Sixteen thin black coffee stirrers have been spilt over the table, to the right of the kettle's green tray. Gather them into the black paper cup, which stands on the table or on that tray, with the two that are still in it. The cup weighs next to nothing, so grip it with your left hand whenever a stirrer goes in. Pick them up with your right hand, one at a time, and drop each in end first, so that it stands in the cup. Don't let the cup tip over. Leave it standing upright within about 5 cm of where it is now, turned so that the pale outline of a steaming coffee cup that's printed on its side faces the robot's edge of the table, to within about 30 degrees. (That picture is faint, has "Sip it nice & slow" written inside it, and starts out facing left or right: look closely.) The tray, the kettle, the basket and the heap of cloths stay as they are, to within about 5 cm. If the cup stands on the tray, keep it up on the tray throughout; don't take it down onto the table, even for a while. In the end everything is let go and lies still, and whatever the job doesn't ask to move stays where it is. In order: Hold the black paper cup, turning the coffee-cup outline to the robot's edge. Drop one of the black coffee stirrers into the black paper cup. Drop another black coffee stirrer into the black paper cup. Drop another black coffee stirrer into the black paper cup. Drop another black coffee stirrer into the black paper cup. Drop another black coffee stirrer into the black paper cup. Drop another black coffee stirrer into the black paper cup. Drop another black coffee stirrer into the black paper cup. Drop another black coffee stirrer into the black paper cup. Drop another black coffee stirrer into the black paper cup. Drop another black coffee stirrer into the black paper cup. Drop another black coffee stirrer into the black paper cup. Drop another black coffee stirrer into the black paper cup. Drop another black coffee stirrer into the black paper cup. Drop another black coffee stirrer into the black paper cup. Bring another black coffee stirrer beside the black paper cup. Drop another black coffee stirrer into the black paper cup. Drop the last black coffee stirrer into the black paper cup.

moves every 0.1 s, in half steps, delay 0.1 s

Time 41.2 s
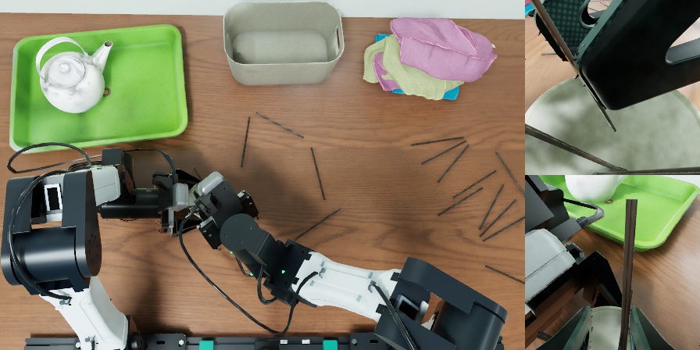C571 R478694309441535573577497564021 L482710307597521509509500400067

R500486502499504506500
R500486502499504506500
R520484502486508501500
R538486500473512493500
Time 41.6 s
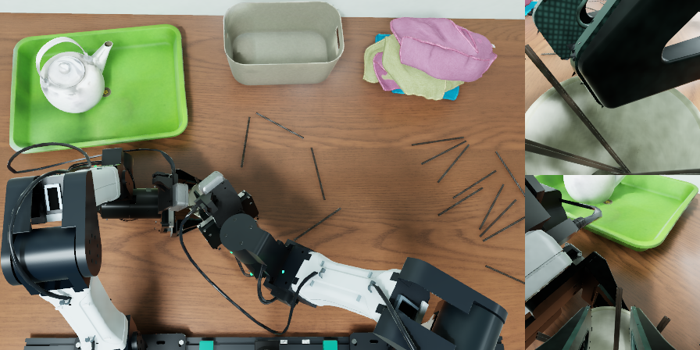C571 R479695309442537573578497563021 L482710307597521509509500400067

R551466509466516494500
R544434523470518503500
R547438531467518505500
R545442535465516504500
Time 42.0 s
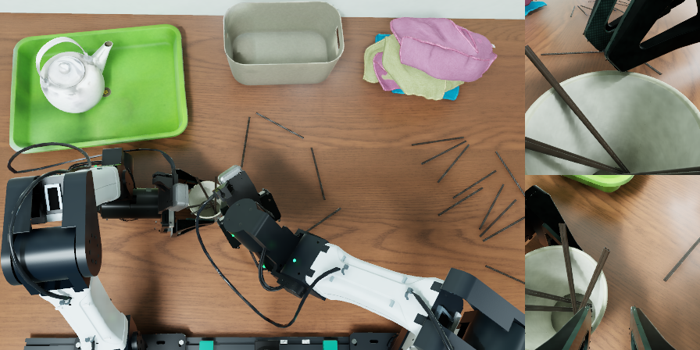C571 R492699310458561567584497555021 L482710307598521508509500400067

R544446539465514504500
R544448541465512504500
R542450543468510503500
R541458547468510501500
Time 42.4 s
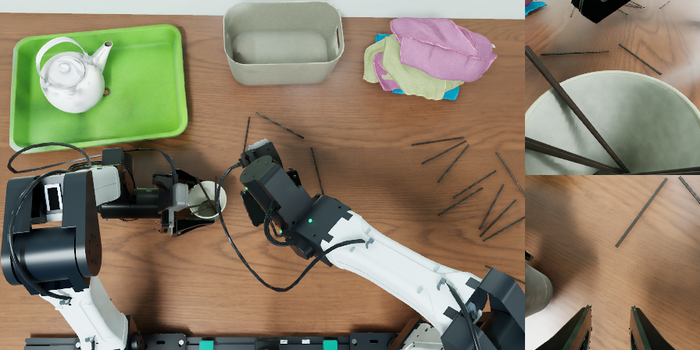C571 R505697316472579555590501544021 L482710307598521508509500400067

R541472549466508498500
R543484549462508494500
R543486549462506494500
R541486553464506494500
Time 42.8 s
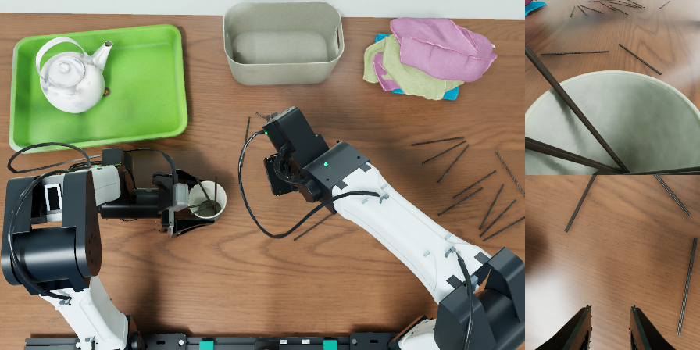C571 R517696323485592537595503532021 L482710307598521508509500400067

R539488550465506492500
R535492550465506492500
R533502550469504493500
R533508548472504495500
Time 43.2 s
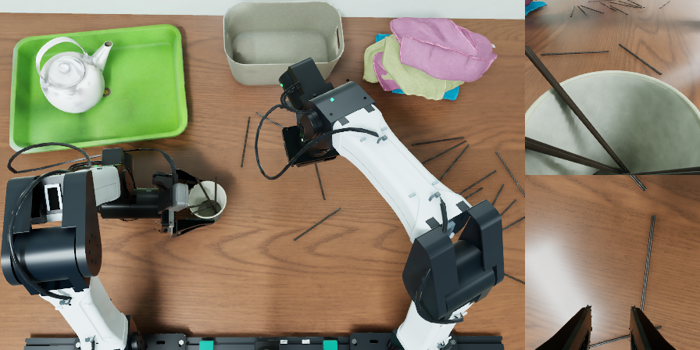C571 R527697331497599514597500522021 L482710307598521508509500400067

R528508541478502498500
R513514530490498501500
R502516520498494504500
R497516510499494506500
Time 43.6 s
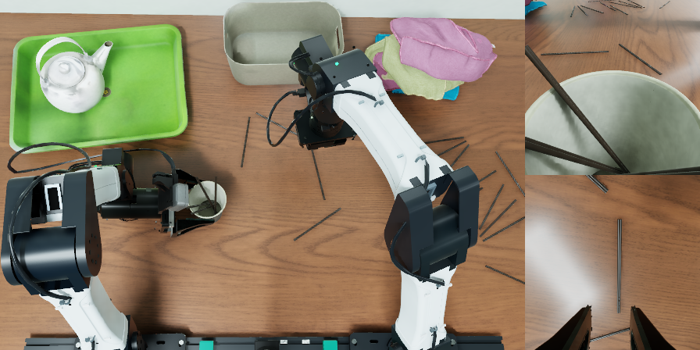C571 R533701336502600502598498518021 L482710307598521508509500400067

R497518506499494506500
R500522500498494504500
R498524496496494504500
R498522496496494504500
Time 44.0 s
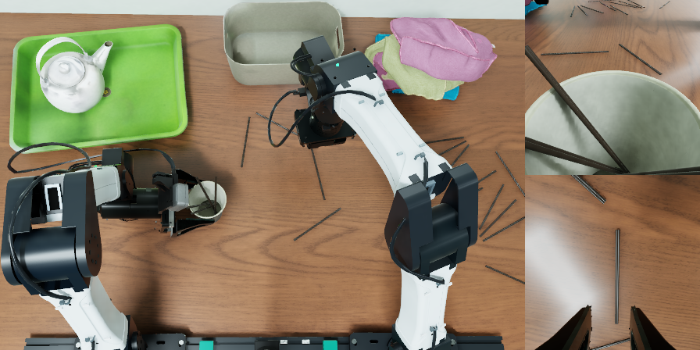C571 R534703338501600503598498518021 L482710307598521508509500400067

R498524496496494504500
R500524496496496504500
R498520496496496504500
R499514494494496503500
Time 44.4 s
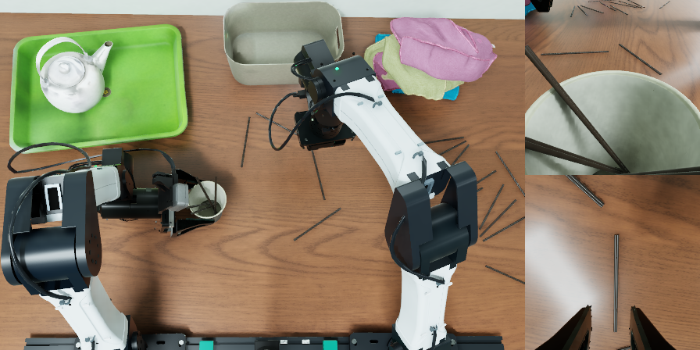C571 R534706338501600504598498518021 L482710307598521508509500400067

R497508494496496504500
R494506495496494504500
R494506495496494504500
R494506495496494504500
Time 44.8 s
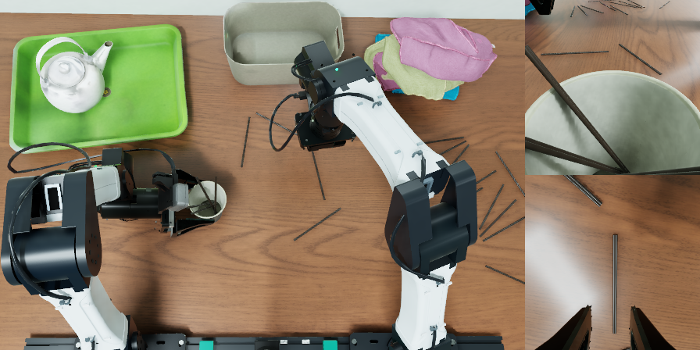C571 R534707338501600503598498519021 L482710307598521508509500400067

R496504496496496504500
R498502498
hold
hold
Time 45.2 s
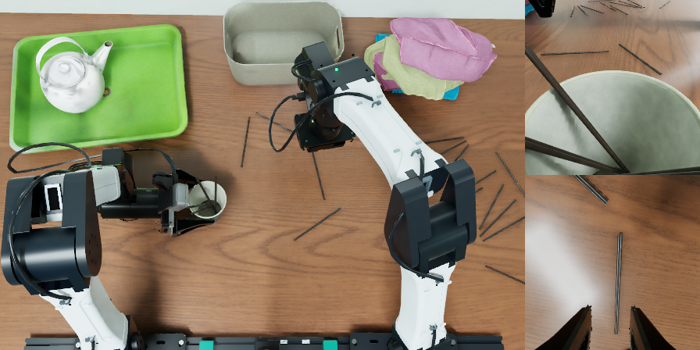C571 R534708338499600502598500520021 L482710307598521508509500400067

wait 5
R500496502
R500496502
R504526504
R507552509
R510556501
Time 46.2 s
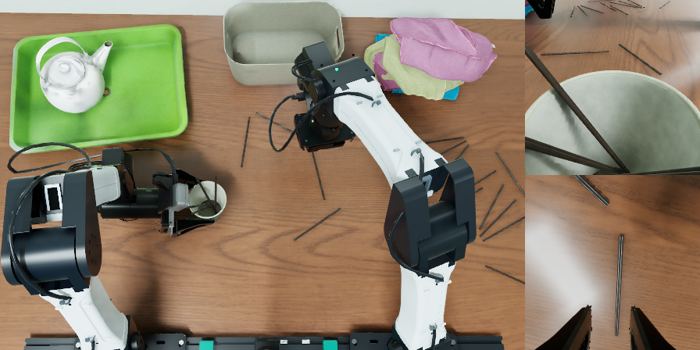C571 R534708339498600503598501521021 L482710307598521508509500400067

R511564487494500495500
R507558487
R505548488
R506546485494500497500
